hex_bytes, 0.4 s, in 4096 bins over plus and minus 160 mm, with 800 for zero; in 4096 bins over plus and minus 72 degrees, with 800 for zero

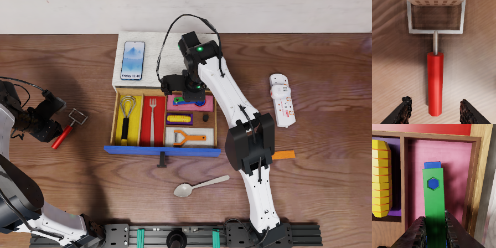R 10 770 359, -20 98 -2, -8 0 100, 15. L -424 782 250, 10 98 15, 83 0 -55, 41. Camera 866, 1 95 32, 100 -1 0

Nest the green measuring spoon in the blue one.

8078037FB800800800FFF8008008008008008008DB
